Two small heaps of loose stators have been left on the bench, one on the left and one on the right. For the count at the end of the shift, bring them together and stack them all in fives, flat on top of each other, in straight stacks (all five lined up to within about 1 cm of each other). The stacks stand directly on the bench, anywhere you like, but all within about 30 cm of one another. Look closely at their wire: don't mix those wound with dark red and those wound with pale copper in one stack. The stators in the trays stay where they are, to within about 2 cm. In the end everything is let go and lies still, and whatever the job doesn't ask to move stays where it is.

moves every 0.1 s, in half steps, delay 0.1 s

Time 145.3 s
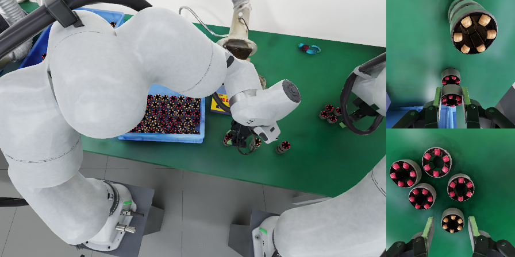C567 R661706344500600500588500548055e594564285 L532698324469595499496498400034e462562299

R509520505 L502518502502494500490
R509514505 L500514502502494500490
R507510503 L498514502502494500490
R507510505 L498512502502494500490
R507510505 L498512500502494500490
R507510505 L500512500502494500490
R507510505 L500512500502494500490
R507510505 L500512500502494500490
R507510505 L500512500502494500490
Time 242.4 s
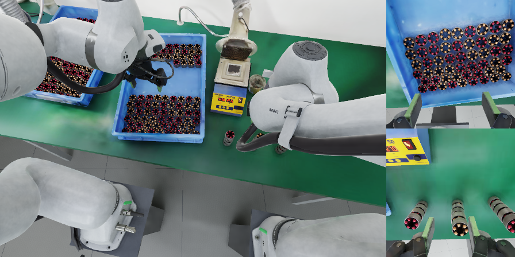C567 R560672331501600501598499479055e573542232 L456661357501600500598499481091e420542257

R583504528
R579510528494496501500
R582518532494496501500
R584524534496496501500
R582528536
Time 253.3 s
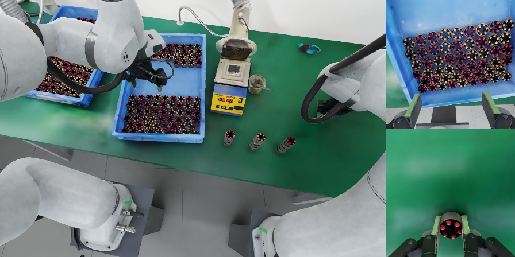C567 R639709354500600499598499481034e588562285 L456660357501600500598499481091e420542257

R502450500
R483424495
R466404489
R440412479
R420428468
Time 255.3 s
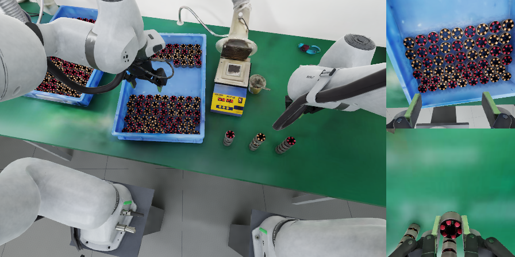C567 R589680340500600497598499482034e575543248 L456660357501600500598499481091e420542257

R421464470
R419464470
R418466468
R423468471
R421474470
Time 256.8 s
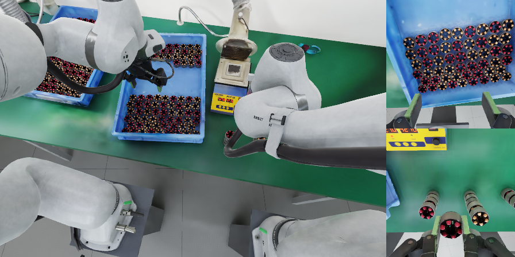C567 R544673326502600498599497483034e572542231 L456660357501600500598499481091e420542257

R453498487503506504490
R456500489503506504490
R458500488503504504490
R462502492503504504490
R467502493503504504490
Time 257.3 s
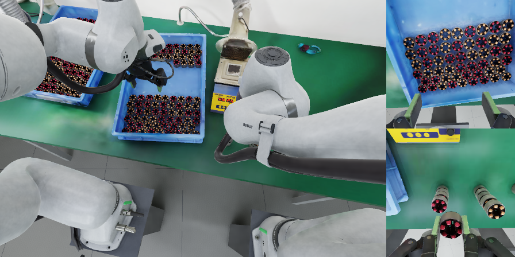C567 R537673323503600498598497483034e571542231 L456660357501600500598499481091e420542257

R469502495503504504490
R469502497503504504490
R469504497503504504490
R471504498503504504490
R478504499503504504490
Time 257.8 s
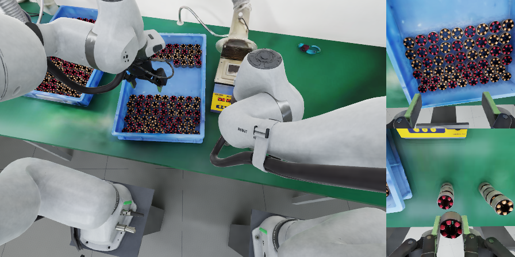C567 R533673322503600498598497483034e571542231 L456660357501600500598499481091e420542257

R482504501503504506490
R484504502503504506490
R486504504503504506490
R486504504503504504490
R486504504503504504490
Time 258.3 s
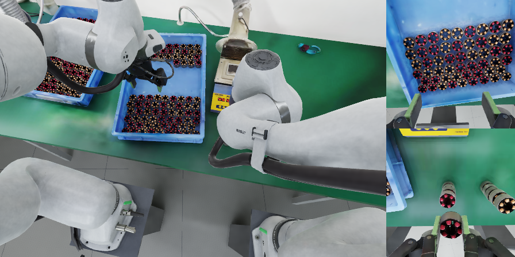C567 R533673322503600498598497482034e570542231 L456660357501600500598499481091e420542257

R486504504503504504490
R486504504503504504490
R486504504503504504490
R489504506505502503490
R493504505
R496504503
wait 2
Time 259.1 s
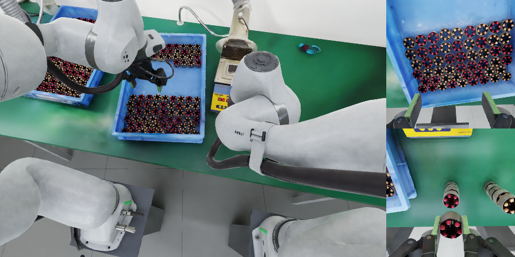C567 R531673322501600499598498482034e570542231 L456660357501600500598499481091e420542257

hold
hold
hold
R502520510
R502536516
R503544518
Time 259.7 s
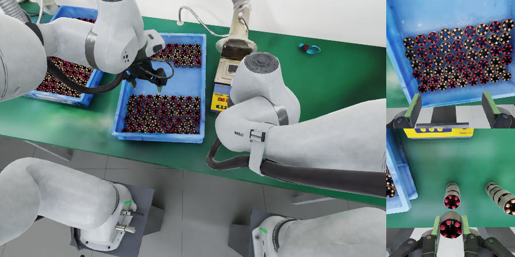C567 R530674323501600500598499481034e570542232 L456660357501600500598499481091e420542257

R504548516
R506542513
R506536511
R507528509
R507518507
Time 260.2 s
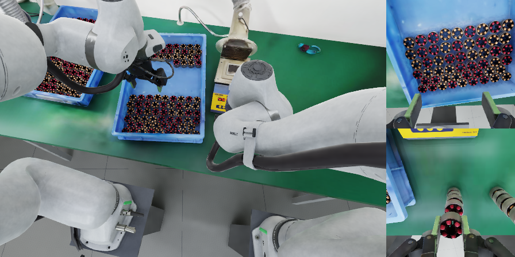C567 R530682324500600500598500481034e567542239 L456660357501600500598499481091e420542257

R507516507
R507516507
R507514507
R509510503
R510506500
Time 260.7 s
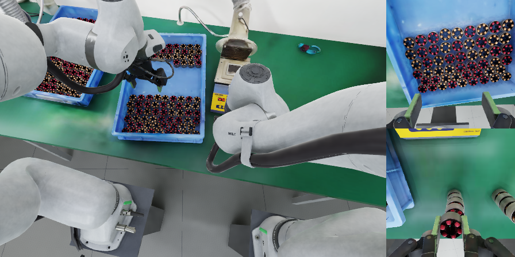C567 R530685324500600499598500481034e566542242 L456660357501600500598499481091e420542257

R512504498
R512502498
R512502500
R510500500
R510498502
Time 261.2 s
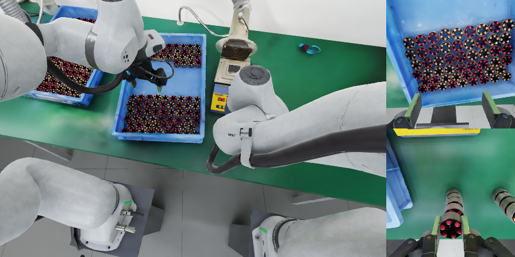C567 R530685323500600499598499481034e566542242 L456660357501600500598499481091e420542257

R509498503
R509498503
R509498503
R509498503
R509498503
R509498503
R509498503
R506498501
R504498501
hold
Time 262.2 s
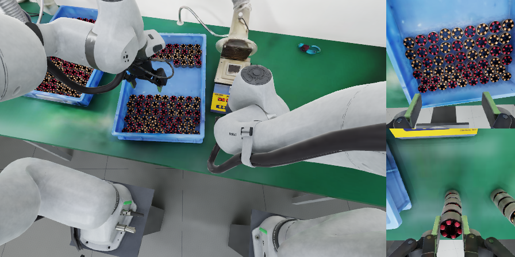C567 R531685324500600499598499480034e566542243 L456660357501600500598499481091e420542257

hold
hold
hold
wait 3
R500498500500500500528
R500498498500500500528
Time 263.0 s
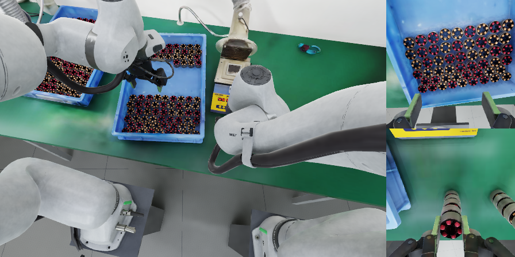C567 R531685324501600499598499481034e566542243 L456660357501600500598499481091e420542257

R500498498500500500528
R500498498500500500520
R500498500500500500511
hold
hold
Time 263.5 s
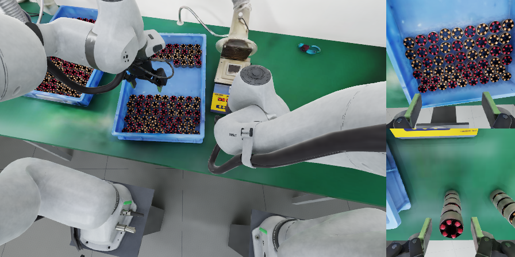C567 R531685324501600499598499481062e566542242 L456660357501600500598499481091e420542257

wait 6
R502474498
R502450498
R513418492498500500529
R522394486498500500529
R547392475498500500526
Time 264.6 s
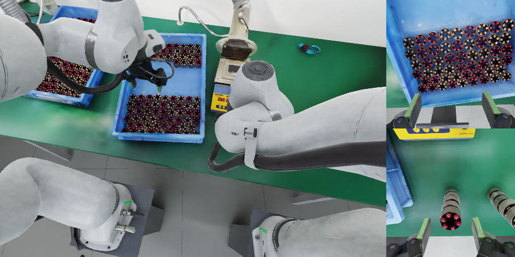C567 R532678324502600500598498481075e569542235 L456660357501600500598499481091e420542257

R569400463498500502516
R569424461498500502507
R559450463
R544472467
R530484473
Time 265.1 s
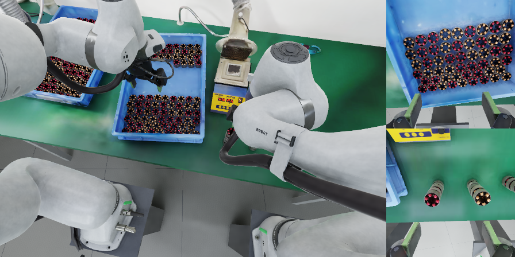C567 R543663319502600500598498480091e575543218 L456660357501600500598499481091e420542257

R525490478
R522492483
R520490485
R518490485
R518490485
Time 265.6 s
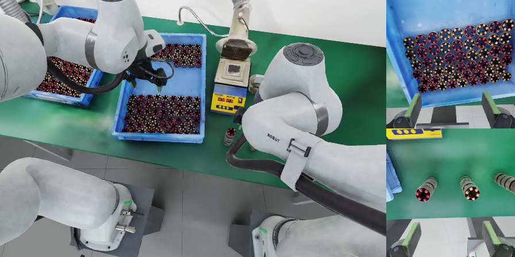C567 R547662317502600500598498480091e576545212 L456660357501600500598499481091e420542257

R512492488
R509494491
R505496493
R503498493
R503500495
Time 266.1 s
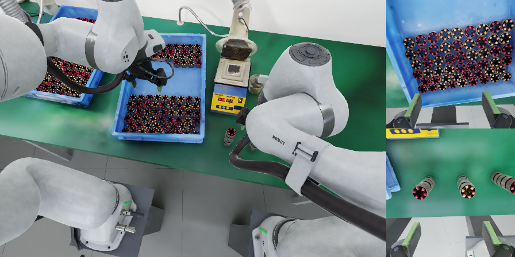C567 R548661316502600500598498480091e577545210 L456660357501600500598499481091e420542257

R503500495
R503500495
R503500495
R501500496
hold
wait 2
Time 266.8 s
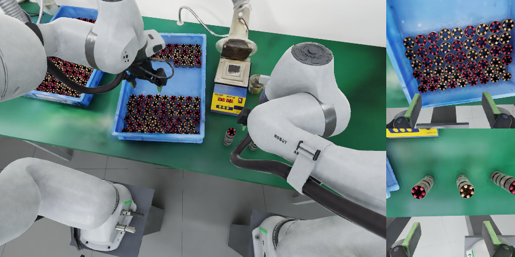C567 R549661316502600499598498480091e577545210 L456660357501600500598499481091e420542257

R498500498
R496498499
R496498499
R496498499
R496498499
R496500499
R494500499
R494500499
R494500499
R494500499
R494500499
R496500499
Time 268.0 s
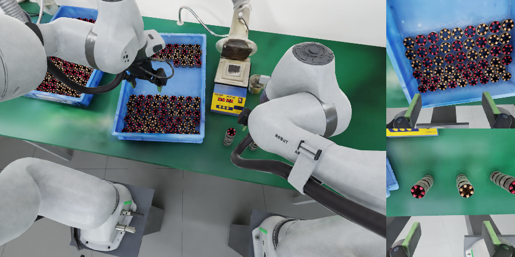C567 R549661315501600499598498481091e577546210 L456660357501600500598499481091e420542257

hold
hold
hold
hold
hold
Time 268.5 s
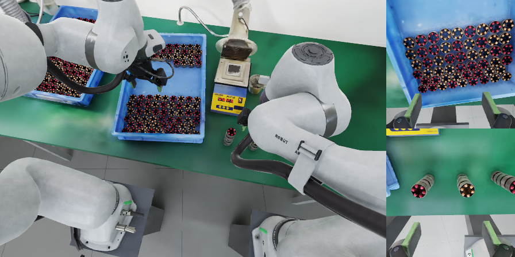C567 R549661315501600499598499481091e578546210 L456660357501600500598499481091e420542257

hold
hold
hold
hold
hold
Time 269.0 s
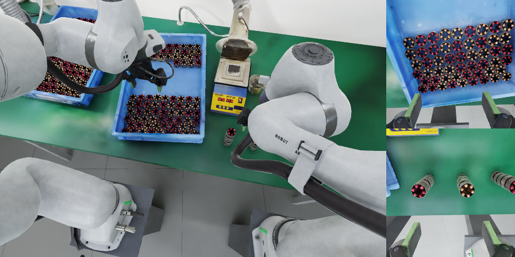C567 R549661315501600499598499481091e578546210 L456660357501600500598499481091e420542257

hold
hold
hold
hold
hold
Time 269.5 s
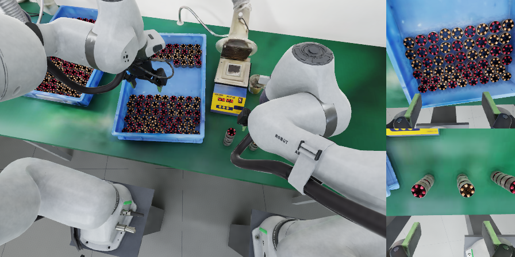C567 R549661315501600499598499481091e578546210 L456660357501600500598499481091e420542257

done
